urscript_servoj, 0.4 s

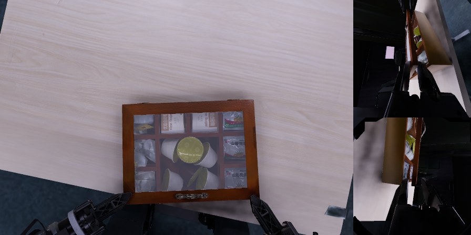R joints -4 -34 34 34 -82 -20 -50, 171 -122 80, 67 70 -25, 21 14 97, 25. L joints 13 35 -19 26 93 -28 56, 117 115 75, 69 -69 -21, -22 8 -97, 13. Camera 279 60 738, 1 0 -100, 25 -97 0
servoj([-0.0707, -0.5883, 0.5861, 0.5866, -1.4324, -0.3496, -0.8700]) # right
rq_move(176) # right
servoj([0.2287, 0.6027, -0.3402, 0.4624, 1.6155, -0.4801, 0.9702]) # left
rq_move(213) # left

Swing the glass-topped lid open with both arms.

servoj([-0.0925, -0.5575, 0.5946, 0.5866, -1.4350, -0.3406, -0.8216]) # right
rq_move(167) # right
rq_move(234) # left
